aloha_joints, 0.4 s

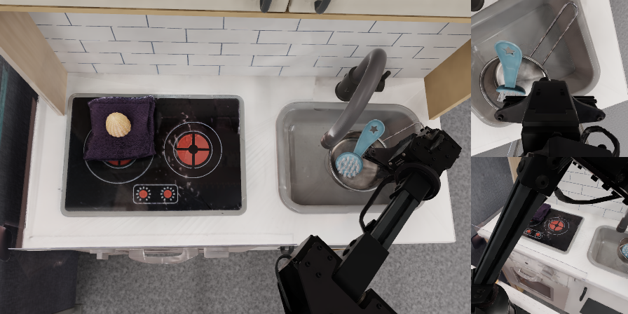R joints -45 37 -10 3 64 -22, 294 -287 101, 1 -1 -100, -41 -91 1, 7. Camera 150 0 764, 24 -8 -97, 1 -100 8
[-0.779, 0.647, -0.180, 0.056, 1.114, -0.391, 0.13]

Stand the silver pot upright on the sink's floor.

[-0.724, 0.761, -0.101, 0.067, 0.929, -0.376, 0.00]
